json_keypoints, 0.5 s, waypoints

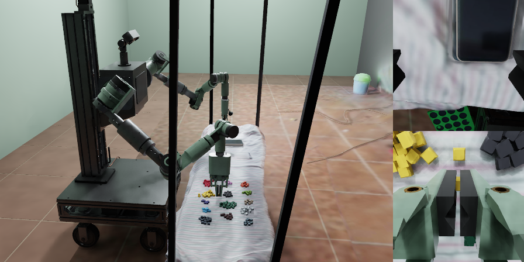R 467 -332 27, 0 0 -100, 100 0 0, 3. L 467 378 98, 1 0 -100, 9 -100 0, 75. Camera 515 -1774 859, -10 93 -34, 99 11 0
{"right": {"points": [467.1, -331.5, 146.7, 455.7, -331.6, 26.7, 478.3, -331.5, 26.6]}, "left": {"points": [466.6, 378.6, 218.5, 471.6, 330.8, 98.6, 463.1, 425.6, 98.3]}}

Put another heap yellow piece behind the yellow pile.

{"right": {"points": [466.3, -332.3, 133.8, 456.0, -332.5, 13.8, 476.0, -332.4, 13.8]}, "left": {"points": [466.7, 378.6, 218.6, 471.8, 330.7, 98.8, 463.2, 425.7, 98.4]}}
